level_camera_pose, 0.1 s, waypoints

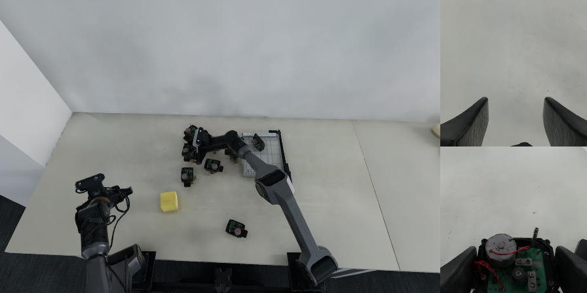R -139 885 558, -86 50 13, 15 0 99, 64. L -377 766 306, -26 77 59, 92 0 40, 45. Camera 937, 0 84 54, 100 0 0
R465721390414550513515500599064 L406692326474577559592500540045

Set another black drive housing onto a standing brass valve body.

R465723390415550514517501599050 L406692327473576559592501540045
